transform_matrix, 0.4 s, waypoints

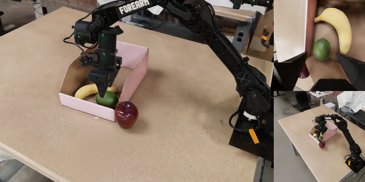R 440 96 71, -8 23 -97, 30 -92 -25, 81. Camera 39 628 610, 36 -68 -64, -87 -49 3
matrix: 0.952 0.297 -0.079 0.440 0.307 -0.923 0.233 0.096 -0.004 -0.246 -0.969 0.071; gripper: 0.081

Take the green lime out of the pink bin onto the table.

matrix: 0.951 0.296 -0.086 0.438 0.308 -0.921 0.240 0.102 -0.008 -0.254 -0.967 0.037
